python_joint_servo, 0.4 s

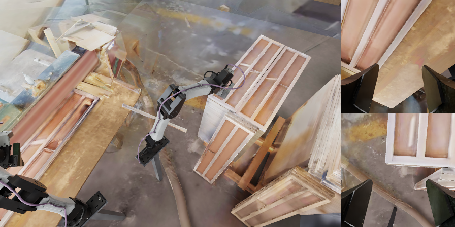R joints -101 111 91 -24 -18 -10, -55 -741 145, 17 -73 -66, -98 -15 -9, 87. L joints 12 100 104 -80 10 48, 338 299 210, 28 -12 -95, -59 -80 -7, 70. Camera -335 -32 1060, 35 -36 -86, -72 -69 0
right.servo_j([-1.770, 1.939, 1.590, -0.423, -0.322, -0.181])
right.gripper.move(0.087)
left.servo_j([0.212, 1.749, 1.823, -1.393, 0.174, 0.835])
left.gripper.move(0.070)

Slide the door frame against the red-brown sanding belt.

right.servo_j([-1.798, 1.931, 1.598, -0.371, -0.240, -0.192])
